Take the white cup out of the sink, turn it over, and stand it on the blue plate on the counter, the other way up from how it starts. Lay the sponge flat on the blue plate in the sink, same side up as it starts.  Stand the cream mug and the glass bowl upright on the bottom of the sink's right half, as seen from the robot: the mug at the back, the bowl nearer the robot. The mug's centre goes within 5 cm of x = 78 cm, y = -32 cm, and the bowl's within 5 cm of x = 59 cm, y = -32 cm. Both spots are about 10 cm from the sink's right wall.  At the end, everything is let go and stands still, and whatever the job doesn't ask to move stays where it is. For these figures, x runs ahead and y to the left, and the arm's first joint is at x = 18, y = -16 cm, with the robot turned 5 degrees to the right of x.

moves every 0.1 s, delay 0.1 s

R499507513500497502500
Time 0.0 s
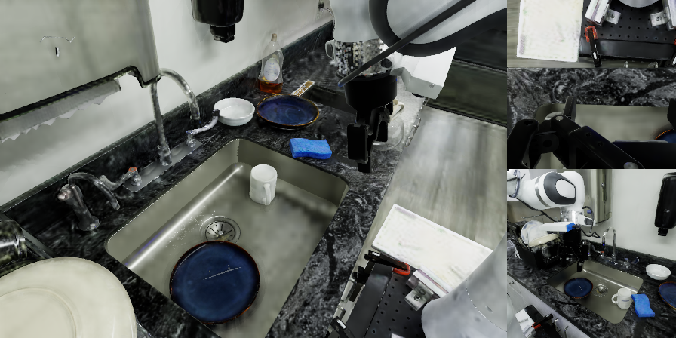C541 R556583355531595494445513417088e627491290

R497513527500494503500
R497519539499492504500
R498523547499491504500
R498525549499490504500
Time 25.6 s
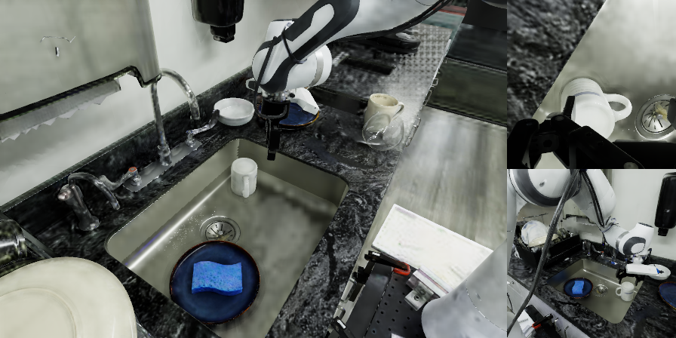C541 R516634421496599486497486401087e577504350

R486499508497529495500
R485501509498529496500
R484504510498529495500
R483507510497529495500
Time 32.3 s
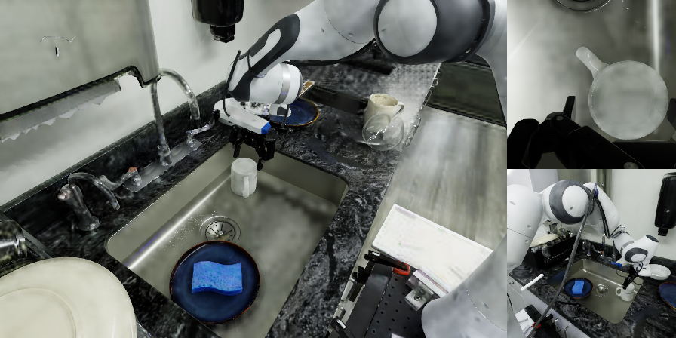C541 R500650425486597480421501561087e560519355

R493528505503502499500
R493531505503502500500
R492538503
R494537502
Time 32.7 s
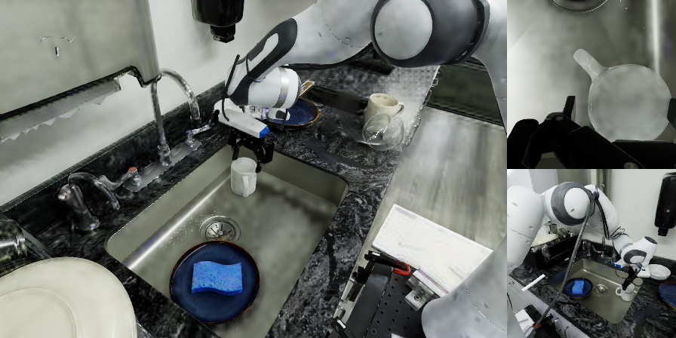C541 R498652425485597481421500562088e560520356

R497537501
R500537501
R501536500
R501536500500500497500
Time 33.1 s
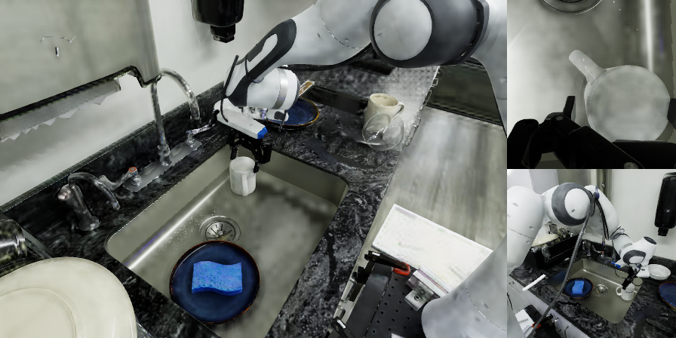C541 R497652426484597482422499562088e559521356

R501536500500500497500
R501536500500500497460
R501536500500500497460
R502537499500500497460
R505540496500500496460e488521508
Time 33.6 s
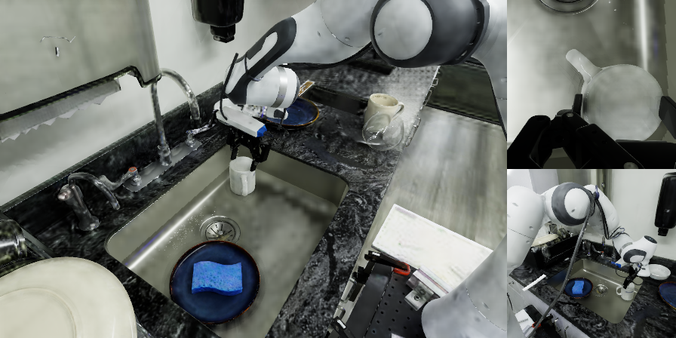C541 R496651427483597482422498562069e560520355

R500500500500500500500
R500500500500500500510
R500501500500500500520
R500501500500500500525
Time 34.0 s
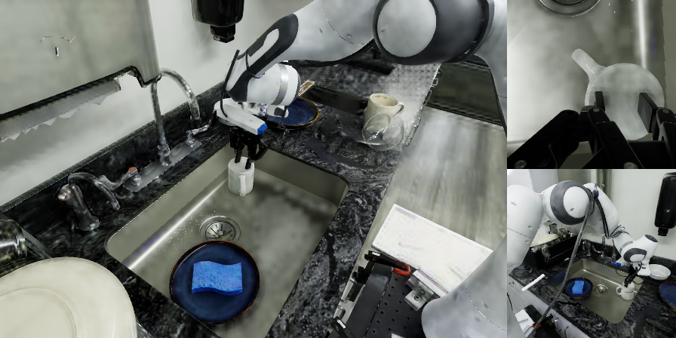C541 R496649427482597482422498562043e560520355

R500501500500500500515
R500501500500500500506
hold
hold
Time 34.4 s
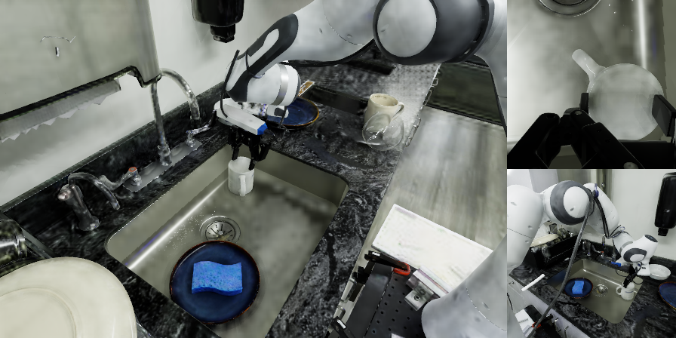C541 R496649427483597482422498562064e560519355

R502489499502497500524
R505477497504494499524
R505477497508488498521
R505482496511482497511
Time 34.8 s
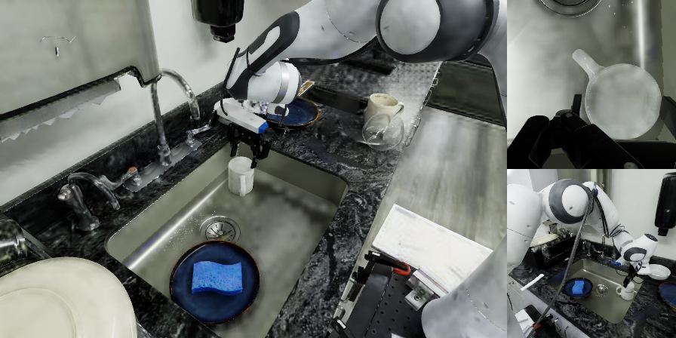C541 R496647427482597483420496560081e561518354

R504490496514478496500
R503497497516477496500
R503501499517476496500
R504501500518476496500
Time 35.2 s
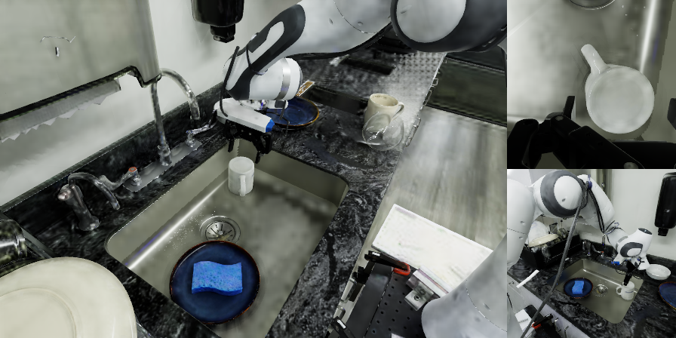C541 R497643425487599490410492542088e562514350

R504499501518475496500
R504497502518475496500
R503496502518475496500
R503496502518475497500
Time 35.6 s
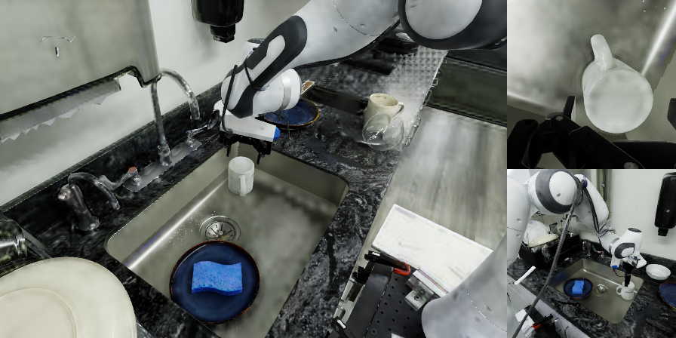C541 R497644425490600502402490518088e561512347

R502496501518475497500
R502495501517475497500
R502495501517475497500
R501494501517475497500
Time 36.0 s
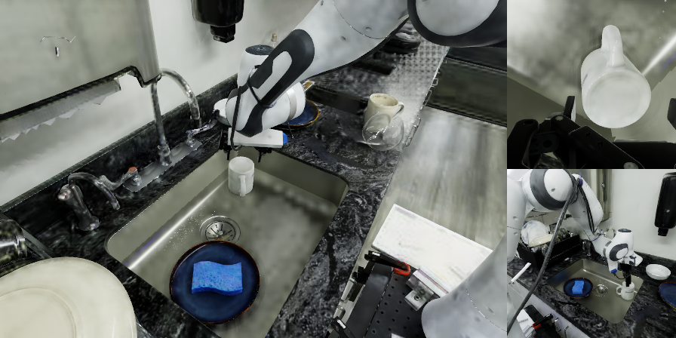C541 R497644424491598515401492492088e561510344

R500494501518475497500
R499493500517475497500
R499494500513482498500
R499494500508489499500
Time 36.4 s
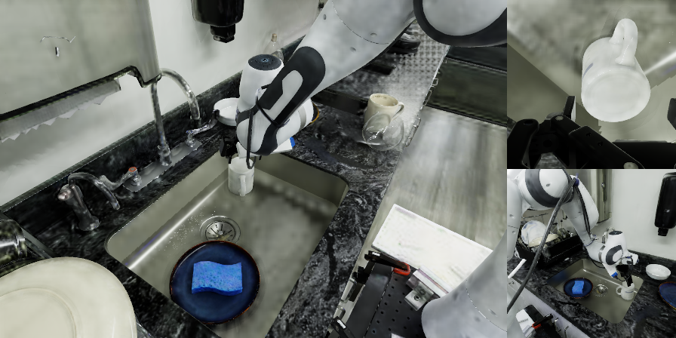C541 R497644424489596527405497469088e560508341

R499493502506493500500
R498493504504495500500
R497493504504496500500
R497494504504497500500
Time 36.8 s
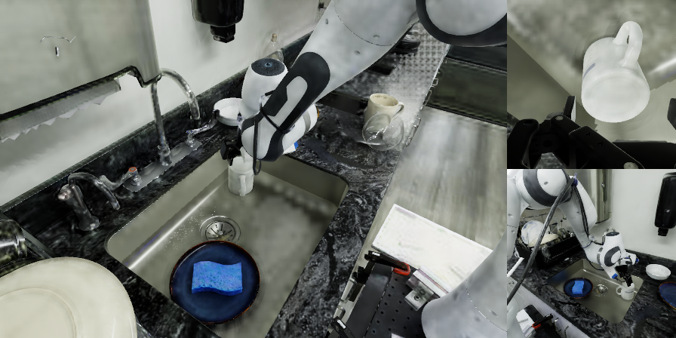C541 R498644424487595529407499464088e560508340

R497495503503498500500
R498498501
hold
hold
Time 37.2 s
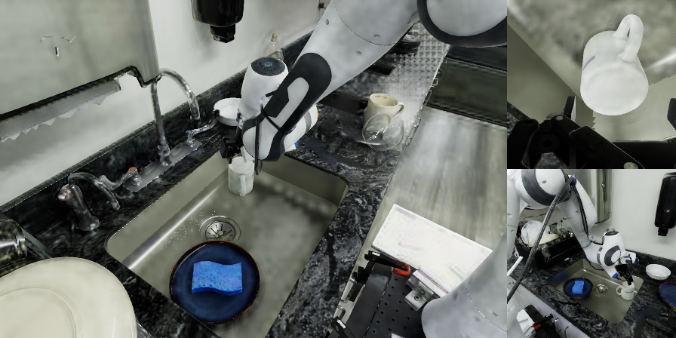C541 R497642424487594531408500461088e560508339

hold
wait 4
R499503501
R499506502
R499509503
